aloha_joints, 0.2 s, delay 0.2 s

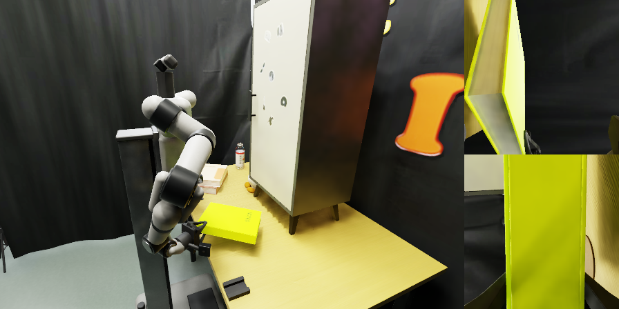R joints 36 86 -63 -115 116 -34 -77, 66 -158 87, 85 53 -6, -7 -1 -100, 39. L joints -11 71 -102 -106 105 -29 -63, 111 62 132, 56 -83 1, -1 0 100, 89. Camera -110 -893 672, 35 87 -34, 93 -37 0
[-0.186, 1.233, -1.776, -1.850, 1.840, -0.510, -1.095, 0.99, 0.635, 1.505, -1.103, -2.008, 2.023, -0.594, -1.338, 0.44]

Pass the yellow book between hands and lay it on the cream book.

[-0.186, 1.217, -1.775, -1.854, 1.836, -0.518, -1.077, 1.00, 0.578, 1.491, -1.139, -2.135, 1.928, -0.660, -1.218, 0.00]
